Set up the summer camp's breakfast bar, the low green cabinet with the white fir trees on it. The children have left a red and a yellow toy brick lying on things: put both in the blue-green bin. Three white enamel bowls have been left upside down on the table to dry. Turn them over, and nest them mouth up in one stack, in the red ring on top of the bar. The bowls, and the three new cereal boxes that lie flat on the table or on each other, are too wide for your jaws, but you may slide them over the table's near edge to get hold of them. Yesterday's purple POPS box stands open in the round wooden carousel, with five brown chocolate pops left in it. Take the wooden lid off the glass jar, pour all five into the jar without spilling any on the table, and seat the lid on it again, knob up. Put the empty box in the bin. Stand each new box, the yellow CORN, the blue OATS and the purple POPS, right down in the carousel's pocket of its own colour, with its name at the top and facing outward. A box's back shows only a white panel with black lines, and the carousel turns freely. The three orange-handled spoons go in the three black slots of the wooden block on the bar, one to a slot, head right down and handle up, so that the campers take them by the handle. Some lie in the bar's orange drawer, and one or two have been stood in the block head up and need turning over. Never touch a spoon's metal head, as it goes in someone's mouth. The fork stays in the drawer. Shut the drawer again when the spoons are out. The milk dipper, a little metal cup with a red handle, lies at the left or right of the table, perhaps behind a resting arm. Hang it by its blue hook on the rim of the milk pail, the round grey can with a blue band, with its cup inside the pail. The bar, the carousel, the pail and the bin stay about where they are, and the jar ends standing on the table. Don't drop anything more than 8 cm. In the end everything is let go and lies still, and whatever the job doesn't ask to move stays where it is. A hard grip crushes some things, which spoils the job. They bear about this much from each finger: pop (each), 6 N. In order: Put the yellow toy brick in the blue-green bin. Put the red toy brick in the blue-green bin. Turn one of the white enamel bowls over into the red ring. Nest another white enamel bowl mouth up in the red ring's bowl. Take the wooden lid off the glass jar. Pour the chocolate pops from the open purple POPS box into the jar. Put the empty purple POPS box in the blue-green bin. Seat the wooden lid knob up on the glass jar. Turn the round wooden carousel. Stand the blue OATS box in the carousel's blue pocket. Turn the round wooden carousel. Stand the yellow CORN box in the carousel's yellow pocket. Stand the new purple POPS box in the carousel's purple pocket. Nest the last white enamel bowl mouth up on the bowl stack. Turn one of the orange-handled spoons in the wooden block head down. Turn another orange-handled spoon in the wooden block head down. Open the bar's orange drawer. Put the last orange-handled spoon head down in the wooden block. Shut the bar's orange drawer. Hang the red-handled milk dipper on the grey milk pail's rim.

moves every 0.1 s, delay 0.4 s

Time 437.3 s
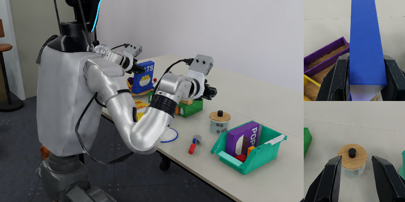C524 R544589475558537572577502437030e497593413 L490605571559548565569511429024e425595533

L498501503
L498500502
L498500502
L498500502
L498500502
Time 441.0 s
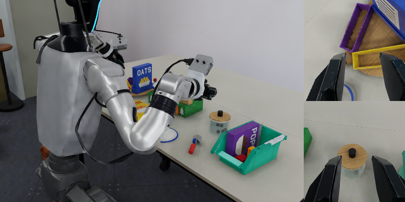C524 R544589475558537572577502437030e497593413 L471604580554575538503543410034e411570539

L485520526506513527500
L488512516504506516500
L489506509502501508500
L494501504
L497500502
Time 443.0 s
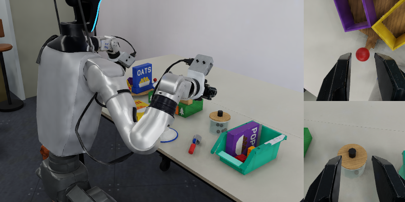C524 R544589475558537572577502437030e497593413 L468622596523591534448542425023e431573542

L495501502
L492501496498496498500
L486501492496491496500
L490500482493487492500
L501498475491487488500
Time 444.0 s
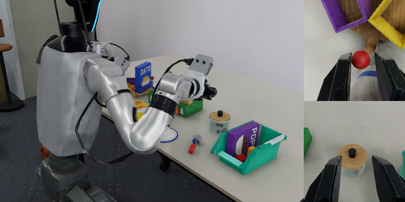C524 R544589475558537572577502437030e497593413 L461626592526591531467539414023e423575541

L505496474489484490500
L507496474489484490500
L508496475489483491500
L511496477489484492500
L513497479489485493500
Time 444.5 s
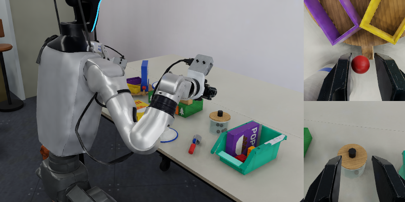C524 R544589475558537572577502437030e497593413 L461626579532592524497526404023e416575540

L508498486493490495500
L503498493497495498500e501508499
L501498498e500506499
L501498500
L500498501
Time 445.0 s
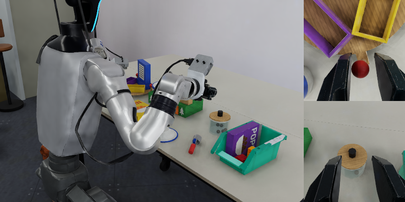C524 R544589475558537572577502437030e497593413 L465625571536592519518513402023e415577540

hold
hold
hold
hold
hold
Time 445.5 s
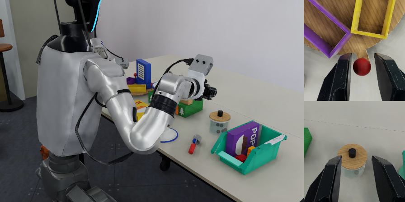C524 R544589475558537572577502437030e497593413 L465625571536591519519512403023e415578539

L495489497
L491478495
L491473491499502499500
L495475488499503498500
L505482482500509497500
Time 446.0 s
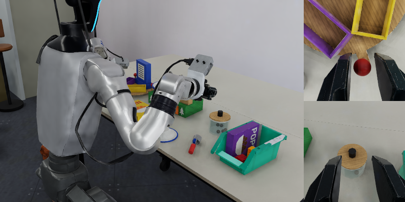C524 R544589475558537572577502437030e497593413 L464623571536591520519513403023e414577539

L515488476500514496500
L529490464502525494500
L539490454503533492500
L546492444505541491500
L547494441507543491500
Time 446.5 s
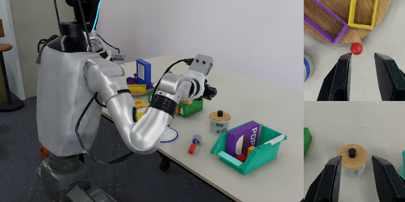C524 R544589475558537572577502437030e497593413 L465614564541590515508513401023e412573539

L545497438509544491500
L543500437510544492500
L539504438511543493500
L536507439512541494500
L527509452511532496500
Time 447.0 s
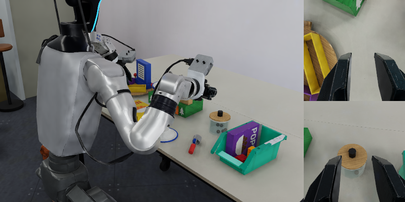C524 R544589475558537572577502437030e497593413 L484610543556583495458523412023e417574540

L519509463509524498500
L509507483505512500500
L503503494502505500500
hold
hold
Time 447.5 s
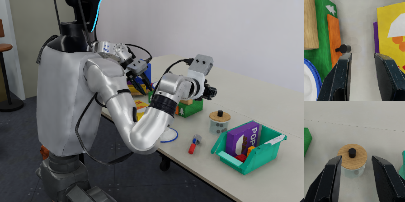C524 R544589475558537572577502437030e497593413 L499611519556579476423540451023e429578541

hold
L505510504501500501500
L510520508
L513526511502500501500
L513527512
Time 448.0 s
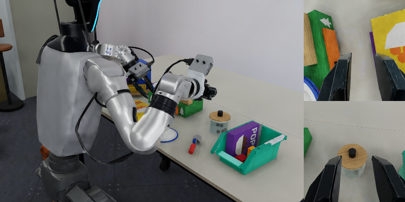C524 R544589475558537572577502437030e497593413 L500612517555580475420541455023e433579541

L508517508
L504508503
L492501492
L482500483
L475499477
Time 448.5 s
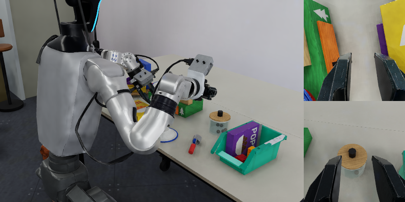C524 R544589475558537572577502437030e497593413 L504621521554581476420540456023e434581540

L474498475
L484497483
L493498490
L499499497
L499500498
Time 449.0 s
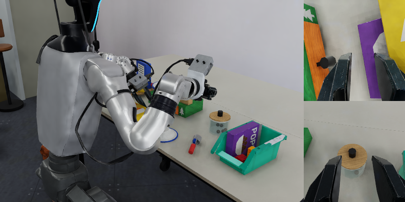C524 R544589475558537572577502437030e497593413 L496622516554581477420541456022e431582540

L500500498
hold
hold
L502490501
L505479503
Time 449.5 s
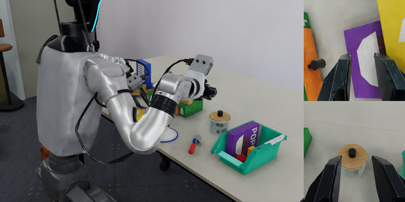C524 R544589475558537572577502437030e497593413 L495621514554581477420541456022e429582540

L504471504499499500500
L500470503497497500500
L497480503494495500500
L496489503492493500500
L493496505487488500500
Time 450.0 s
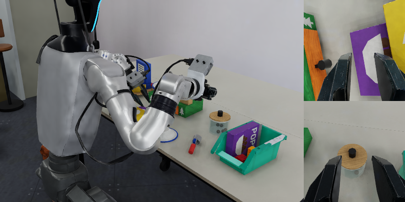C524 R544589475558537572577502437030e497593413 L496615514554580476420541455022e429580540

L490498506482483499500
L485498508474476498500
L482496508468472496500
L477495508465470495500
L475491507466469494500
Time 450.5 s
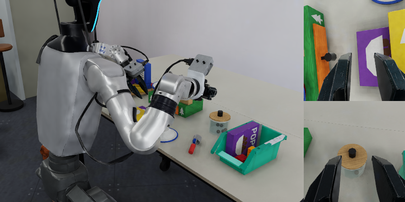C524 R544589475558537572577502437030e497593413 L492612515558576470430528435022e422582538

L470492504466470493500
L467490501468471491500
L463492498469473490500
L461492495471474489500
L464494492469475488500
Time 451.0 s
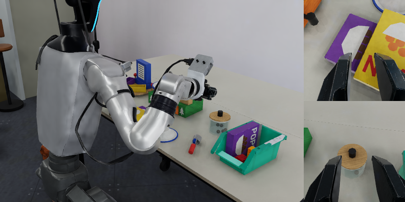C524 R544589475558537572577502437030e497593413 L480614517574559466466489407022e405590527

L468498489466476487500
L478502486463477486500
L483508485460478488500
L492510482458480487500
L497512480456481487500
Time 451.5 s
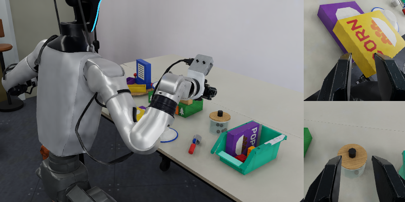C524 R544589475558537572577502437030e497593413 L463613515592533480501445416022e387593500

L504513480456481486500
L507514479456482486500
L508512480464487488500
L507510482471491491500
L504505486483496495500
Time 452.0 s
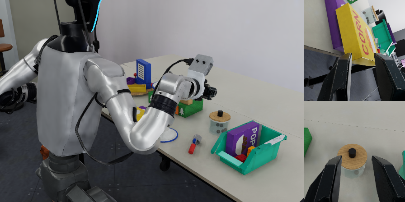C524 R544589475558537572577502437030e497593413 L459618511600508502509407463022e388593481

L502502490490498497500
L501500492495500498500
L501499493496500499500
L501498493496500499500
L501498493496500498500
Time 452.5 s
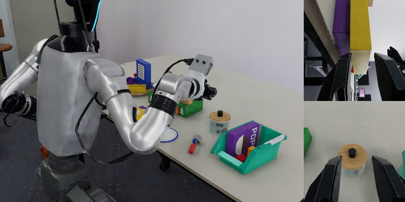C524 R544589475558537572577502437030e497593413 L462622507599500515501400496022e393595474

L501498495497501498500
L501499497
hold
hold
hold
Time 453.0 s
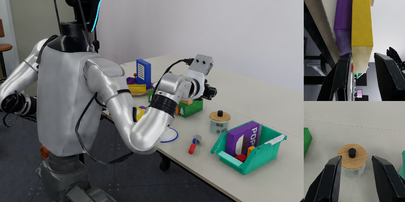C524 R544589475558537572577502437030e497593413 L462622506599499515499400499022e393595473

hold
L500500500500500500514
L500500500500500500514
L500500500500500500508
hold
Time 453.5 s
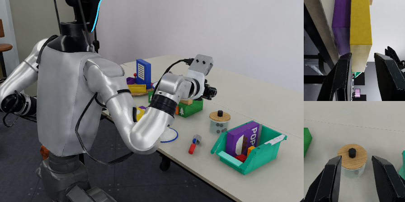C524 R544589475558537572577502437030e497593413 L462622506599499515499400500022e393595473

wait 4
L512500500
L524501501
L532501502
L533501501
L521501500
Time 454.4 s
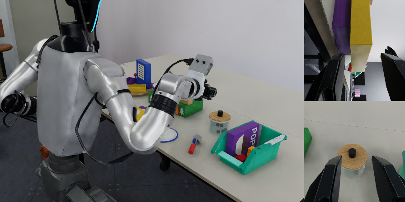C524 R544589475558537572577502437030e497593413 L464622506599499515499400500036e395596473

L510501500
L502502499
L502500500
hold
hold
